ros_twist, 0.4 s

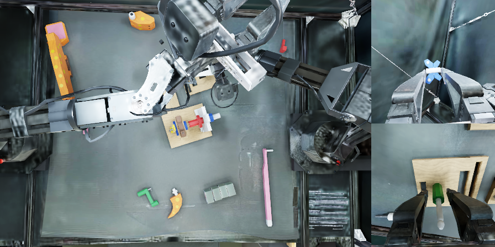R 223 -107 37, -1 -2 -100, -31 95 -1, 31. L 198 -119 535, 64 -74 23, -77 -61 18, 25. Camera 10 10 846, 5 -6 -100, 1 -100 6

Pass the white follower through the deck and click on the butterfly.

right_twist: {linear: {x: 0.000, y: -0.002, z: 0.100}, angular: {x: 0.00, y: 0.00, z: 0.00}}
right_gripper: {position: 0.032}
left_twist: {linear: {x: 0.000, y: 0.000, z: 0.000}, angular: {x: 0.00, y: 0.00, z: 0.00}}
left_gripper: {position: 0.000}
